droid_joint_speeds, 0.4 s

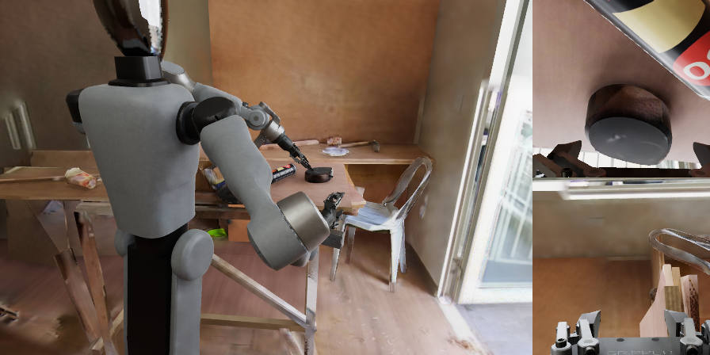R joints -131 40 43 119 141 18 -36, 364 -425 92, 100 -10 0, 0 0 -100, 59. L joints 149 81 -92 -75 70 -21 5, 606 -224 104, 37 -61 -70, 85 52 -1, 101. Camera -651 -678 572, 83 43 -36, 46 -89 -1

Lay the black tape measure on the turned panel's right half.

[0.00, 0.00, 0.00, 0.00, 0.00, 0.00, 0.00, 0.41, -0.30, -0.47, -0.14, -0.57, -0.07, -0.19, 0.11, 0.00]
